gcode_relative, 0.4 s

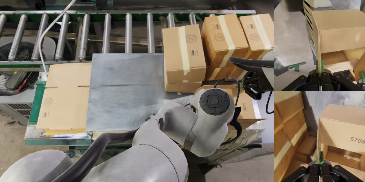R 471 -419 194, 32 32 -89, -94 0 -34, 3. L 322 -309 194, 16 -39 -91, 99 1 16, 3. Camera 70 10 958, 45 0 -89, -1 -100 0

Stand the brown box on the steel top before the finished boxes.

T1 G91 G1 X10.5 Y-52.3 Z-1.7 A0.1 B-4.4 C0.0 S0.2
T2 G91 G1 X12.0 Y-53.1 Z-1.0 A0.2 B-3.0 C0.0 S0.0
